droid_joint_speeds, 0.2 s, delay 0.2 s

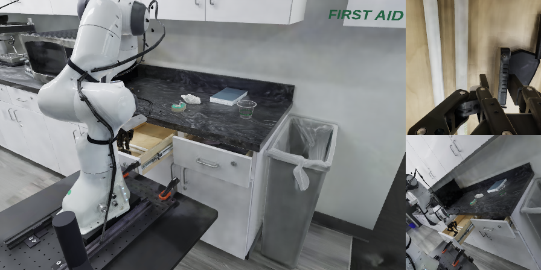R joints 22 38 14 -132 -38 166 -23, 358 330 -117, 0 0 -100, -100 -5 0, 27. Camera -385 -612 553, 75 48 -46, 54 -84 0

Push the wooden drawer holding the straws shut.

[-0.07, -0.71, 0.30, -0.35, 0.79, -0.26, 0.76, 0.67]
